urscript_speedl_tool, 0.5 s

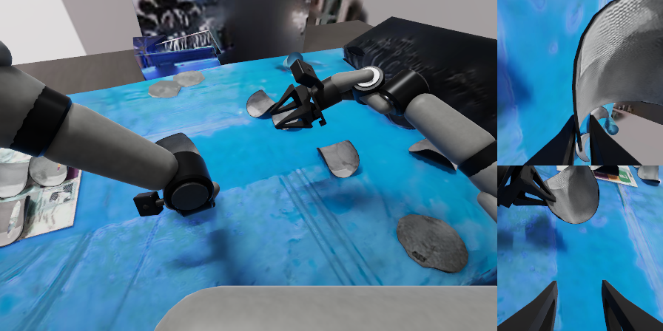R 69 322 461, -85 52 -5, -22 -28 93, 38. L -130 425 377, -28 48 83, -23 -87 43, 11. Base. Camera 549, 1 72 70, 100 -1 0

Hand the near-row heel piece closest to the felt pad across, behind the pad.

speedl(in_tool([0.045, -0.001, 0.046, 0.09, 0.04, -0.14]), a=5) # right
rq_move(146) # right
speedl(in_tool([-0.180, -0.050, -0.062, 0.00, -0.51, 0.61]), a=5) # left
rq_move(255) # left
set_base([0.000, 0.000, 0.000])
